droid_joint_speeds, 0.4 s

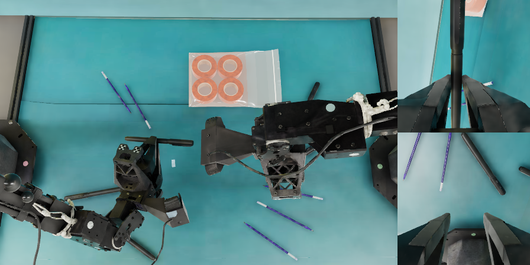R joints 3 5 10 0 91 1, -17 -147 163, 2 -27 -96, 100 2 1, 30. L joints -26 22 33 74 78 -72, 32 97 87, 89 -32 -33, -39 -17 -90, 9. Camera -167 7 801, 30 0 -95, 1 -100 0

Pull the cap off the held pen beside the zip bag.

[0.01, 1.02, -1.50, -0.03, 0.97, -0.07, 0.52, -0.01, 0.93, -1.47, 0.15, 0.91, 0.16, 1.00]
